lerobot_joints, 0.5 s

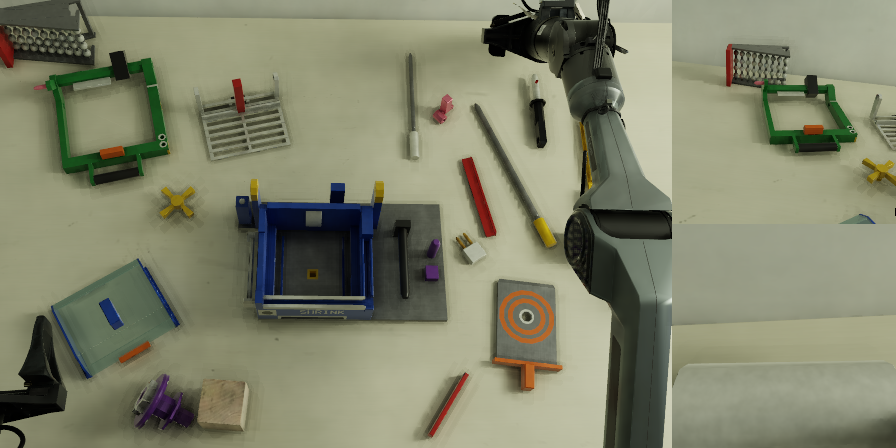R joints 1 154 -140 -2 38 2, 672 -306 65, 68 -3 -73, -2 -100 2, 90. L joints 2 0 1 -1 16 -3, 179 313 188, 98 7 -19, 9 -99 8, 100. Camera 3 2 849, 42 -3 -91, 0 -100 4
{"right_j1.pos": 0.8, "right_j2.pos": 153.7, "right_j3.pos": -140.0, "right_j4.pos": -2.4, "right_j5.pos": 38.0, "right_j6.pos": 1.9, "right_grip.pos": 90, "left_j1.pos": 2.3, "left_j2.pos": -0.1, "left_j3.pos": 0.9, "left_j4.pos": -0.7, "left_j5.pos": 15.9, "left_j6.pos": -2.9, "left_grip.pos": 100}

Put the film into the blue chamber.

{"right_j1.pos": 0.8, "right_j2.pos": 153.5, "right_j3.pos": -140.2, "right_j4.pos": -2.4, "right_j5.pos": 37.5, "right_j6.pos": 1.7, "right_grip.pos": 49, "left_j1.pos": 2.3, "left_j2.pos": -0.1, "left_j3.pos": 0.9, "left_j4.pos": -0.7, "left_j5.pos": 15.9, "left_j6.pos": -2.9, "left_grip.pos": 100}
